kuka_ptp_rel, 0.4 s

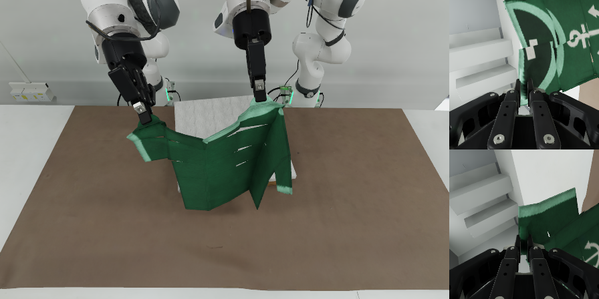R joints -7 0 22 -98 20 160 92, 720 -182 513, 82 36 -44, -53 21 -82, 12. L joints -25 14 -22 -70 56 121 39, 677 37 533, 87 12 -49, -50 12 -86, 11. Camera 1059 -38 880, -59 1 -81, 0 100 2

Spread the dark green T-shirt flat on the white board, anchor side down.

R: PTP_REL {A1 0.02, A2 0.00, A3 0.00, A4 0.10, A5 -0.10, A6 -0.06, A7 0.13}
R: GRIP(0.4)
L: PTP_REL {A1 0.08, A2 0.05, A3 -0.02, A4 0.27, A5 -0.36, A6 -0.12, A7 0.22}
L: GRIP(0.0)
